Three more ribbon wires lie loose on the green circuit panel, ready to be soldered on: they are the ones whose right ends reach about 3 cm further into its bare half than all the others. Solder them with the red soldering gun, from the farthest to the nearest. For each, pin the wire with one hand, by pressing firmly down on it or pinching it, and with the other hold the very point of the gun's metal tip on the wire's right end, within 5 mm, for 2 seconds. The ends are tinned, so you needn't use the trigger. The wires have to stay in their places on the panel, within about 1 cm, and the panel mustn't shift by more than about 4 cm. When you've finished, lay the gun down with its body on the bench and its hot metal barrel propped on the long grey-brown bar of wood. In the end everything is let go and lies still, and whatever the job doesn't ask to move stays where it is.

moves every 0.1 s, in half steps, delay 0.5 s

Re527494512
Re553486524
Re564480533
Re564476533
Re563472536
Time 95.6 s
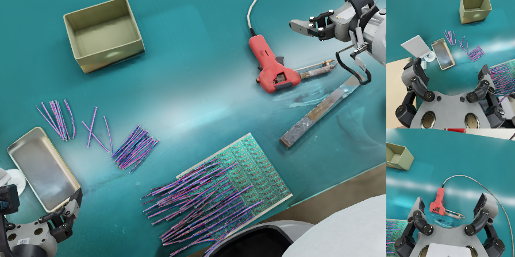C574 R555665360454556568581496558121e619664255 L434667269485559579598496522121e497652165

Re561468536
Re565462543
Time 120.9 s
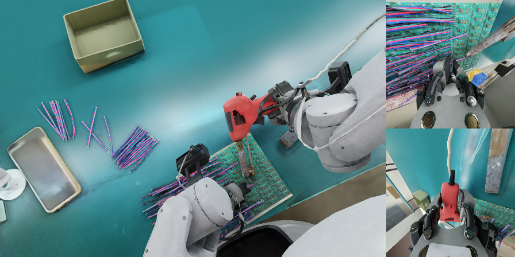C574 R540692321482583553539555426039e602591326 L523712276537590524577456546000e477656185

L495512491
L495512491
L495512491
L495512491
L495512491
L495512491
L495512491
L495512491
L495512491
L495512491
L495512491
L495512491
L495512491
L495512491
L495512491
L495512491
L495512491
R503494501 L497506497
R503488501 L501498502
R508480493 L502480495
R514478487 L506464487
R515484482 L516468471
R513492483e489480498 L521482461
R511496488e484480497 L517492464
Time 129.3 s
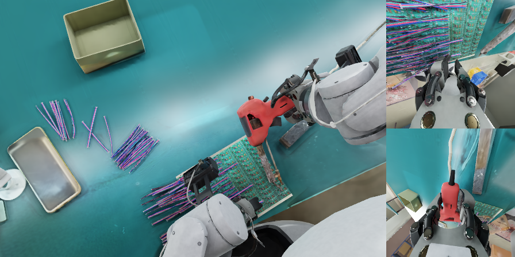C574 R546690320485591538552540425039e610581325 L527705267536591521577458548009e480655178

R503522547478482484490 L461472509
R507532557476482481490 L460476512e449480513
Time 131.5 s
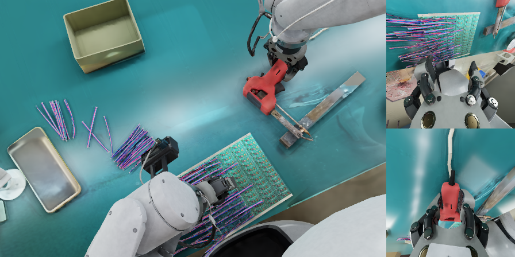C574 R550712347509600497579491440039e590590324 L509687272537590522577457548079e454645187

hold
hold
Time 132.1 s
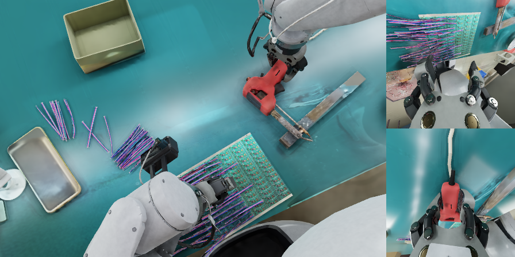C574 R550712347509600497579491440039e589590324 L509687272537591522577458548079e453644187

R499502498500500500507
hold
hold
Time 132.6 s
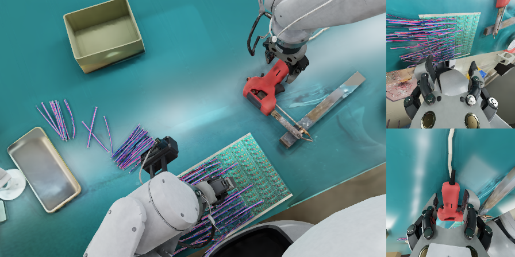C574 R550712347509600497579491440062e589590324 L509687272536591522577458548079e453644187

R500464500
R499434504500500500525
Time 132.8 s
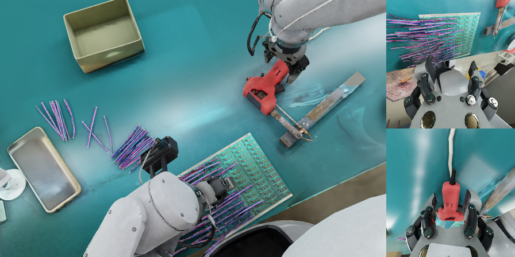C574 R549712347509600497579491440066e589590324 L509687272536591522577458548079e453644187

R499416504500500500525
R498406507503500501516e506418485
R498404507e502416480
R501440508
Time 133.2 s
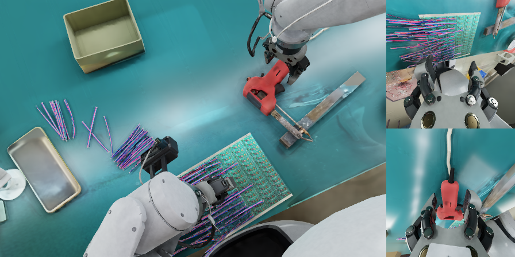C574 R550710346509599496579490440066e590588324 L509687272536591522577458548079e453644187

R500476506
hold
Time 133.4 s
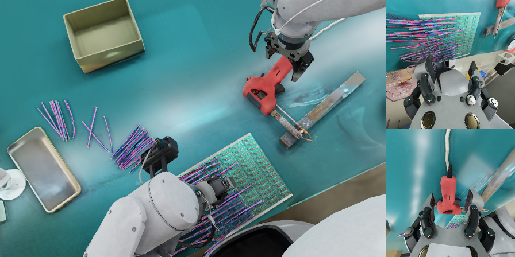C574 R550704346510599496579490440081e591583323 L509687272536591522577458548079e453644187

hold
hold
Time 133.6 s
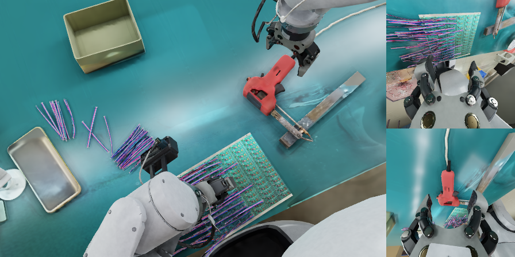C574 R550695346509599496579490439090e592576322 L509687272536591522577458548079e453644187

hold
hold
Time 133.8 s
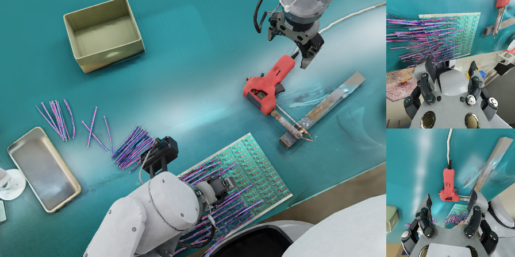C574 R549690347509600497579491440090e592571321 L509687272536591522577458548079e453644187

hold
hold
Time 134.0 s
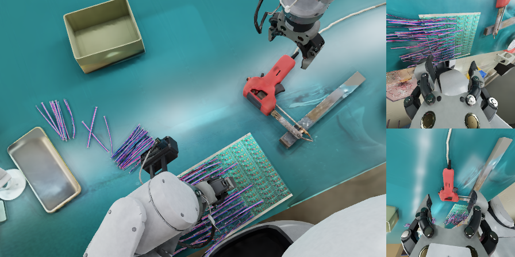C574 R550690347509600497579491440090e592571321 L509687272536591522577458548079e453644187

hold
hold
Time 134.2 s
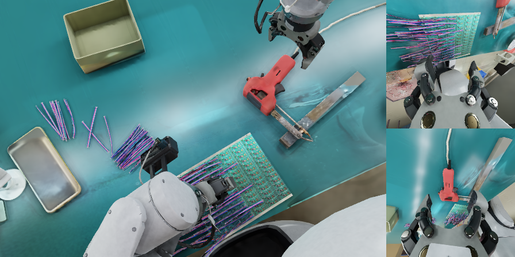C574 R550689347509600497579491440090e592571321 L509687272536591522577458548079e453644187

hold
hold
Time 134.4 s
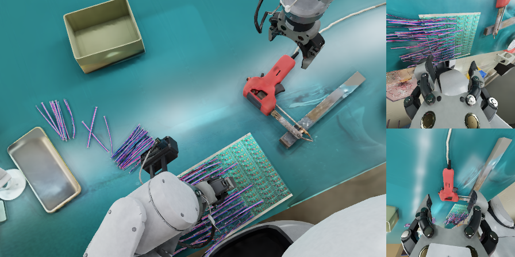C574 R550689347509600497579491440090e592571321 L509687272536591522577458548079e453644187

hold
hold
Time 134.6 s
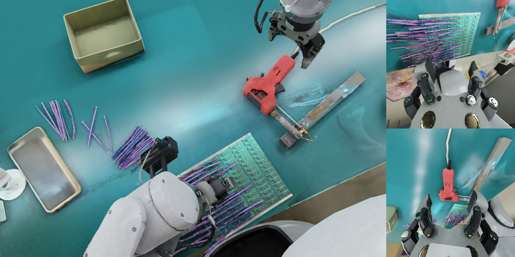C574 R550689347509600497579491440090e592571321 L509687272536591522577458548079e453644187

done
